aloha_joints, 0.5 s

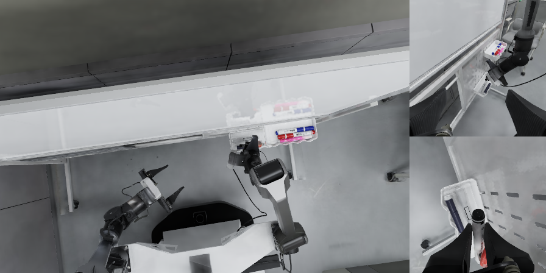R joints 13 139 -35 11 -40 -70, 328 -237 -255, 51 0 -86, 83 -27 50, 14. L joints -20 86 -22 56 -49 -27, 253 59 25, 43 -82 -38, -88 -47 0, 79. Camera 301 -40 1339, 6 -2 -100, -14 -99 1
[-0.348, 1.496, -0.376, 0.982, -0.851, -0.479, 0.79, 0.220, 2.421, -0.618, 0.187, -0.705, -1.227, 0.14]

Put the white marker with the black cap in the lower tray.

[-0.348, 1.496, -0.376, 0.982, -0.851, -0.479, 0.80, 0.239, 2.569, -0.763, 0.289, -0.661, -1.427, 0.00]
